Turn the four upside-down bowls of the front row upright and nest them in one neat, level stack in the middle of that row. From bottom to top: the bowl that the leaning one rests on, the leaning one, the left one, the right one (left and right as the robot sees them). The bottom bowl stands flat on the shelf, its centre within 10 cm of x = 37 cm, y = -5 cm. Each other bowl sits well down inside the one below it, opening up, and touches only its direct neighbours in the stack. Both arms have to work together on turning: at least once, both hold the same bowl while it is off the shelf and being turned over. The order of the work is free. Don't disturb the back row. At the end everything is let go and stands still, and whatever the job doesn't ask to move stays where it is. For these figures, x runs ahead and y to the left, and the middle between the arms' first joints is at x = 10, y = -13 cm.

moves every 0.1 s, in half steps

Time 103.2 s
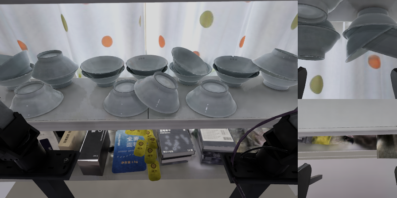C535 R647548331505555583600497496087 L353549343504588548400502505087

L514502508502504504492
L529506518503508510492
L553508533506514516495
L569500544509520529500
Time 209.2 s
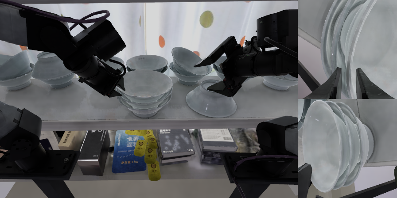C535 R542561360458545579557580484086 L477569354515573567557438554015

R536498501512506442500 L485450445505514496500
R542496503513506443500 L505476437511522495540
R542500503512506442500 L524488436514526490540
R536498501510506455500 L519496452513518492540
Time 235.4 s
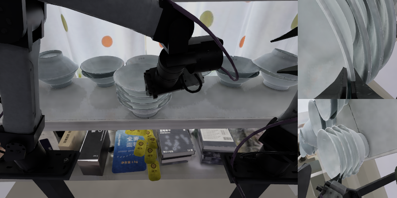C535 R592544358457548577536587466087 L500571352495578562525562425003

L511496498496498485499
L511496498496498485499
L511498498496498485499
L511496498496498485499
L511496498497498488499
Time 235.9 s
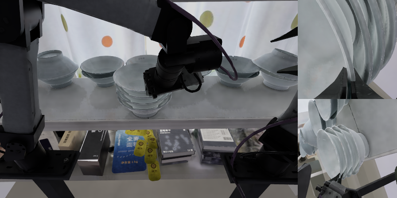C535 R592544358457548577536587466087 L500570352496578563526561425003

L510498497495500489499
L508498496496500492499
L503498495
L502498497
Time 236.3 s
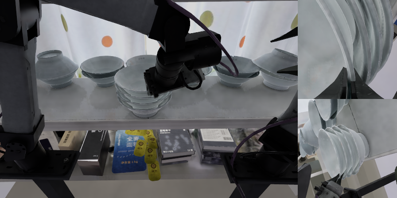C535 R592544358457548577536587466087 L501570352499579561529559425003

hold
hold
L501498498500500500514
L501498498500500500509
L501498498500500500507
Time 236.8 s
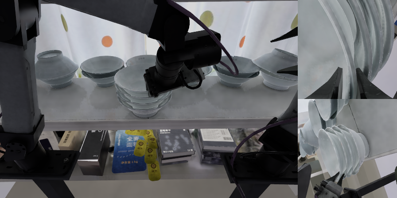C535 R592544358457548577536587466087 L501570352499579562529559425013

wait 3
L504492491
L506480482
L508462469
L504452454
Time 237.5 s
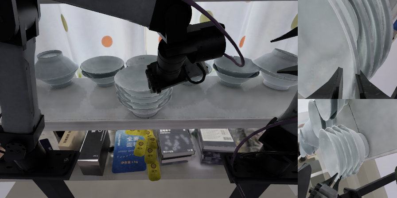C535 R592544358457548577536587466087 L504565350502578562532558425012

L503460438499500509500
L500478434498500513500
L490500451500498517500
L489518457500496520500
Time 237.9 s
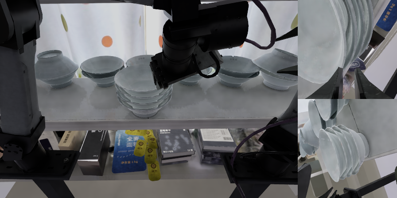C535 R592544358457548577536587466087 L507558341507579561533556424012

L490524463500496520500
L497520463500496517500
L497518466501498516500
L495518472501498516500
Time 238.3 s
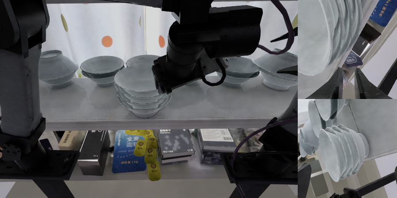C535 R592544358457548577536587466087 L508557336505579561533556424012

L492520480503498517500
L494520481503498517540
L495520479503500517540
L496520478503500517533
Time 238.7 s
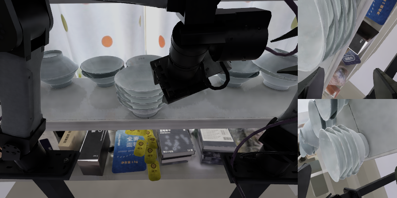C535 R592544358457548577536587466087 L508557334505579561533556424053

L495520479503500517510
L493520485503500517506
L491520491503500517500
L489520495503500517500
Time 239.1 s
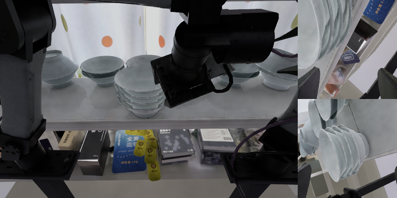C535 R592544358457548577536587466087 L509557332504579561533556424060

L491520496503500517500
L491522496503500517500
L492522494503500517500
L492520497502502514500
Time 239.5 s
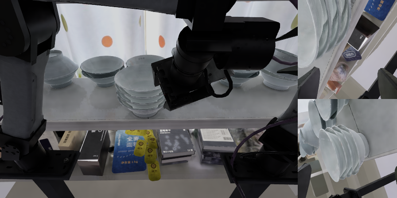C535 R592544358457548577536587466087 L508559331501579561531558424060

L494510498501502508500
L494500501
L496498502
hold
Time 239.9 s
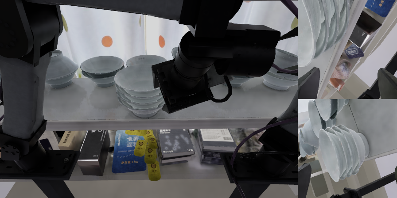C535 R592544358457548577536587466087 L508560331499579561529559424060

hold
hold
hold
hold
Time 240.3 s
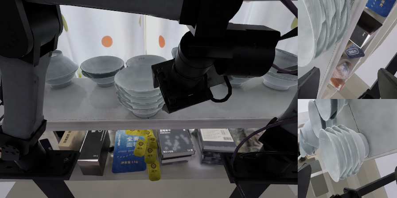C535 R592544358457548577536587466087 L508560331499579561529559425060

hold
hold
hold
hold
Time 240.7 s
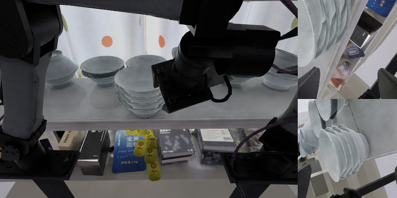C535 R592544358457548577536587466087 L508560331499579561529559425060

hold
hold
hold
hold
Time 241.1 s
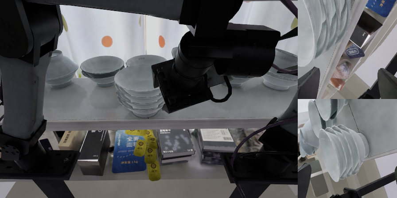C535 R592544358457548577536587466087 L508560331499579561529559425060

done
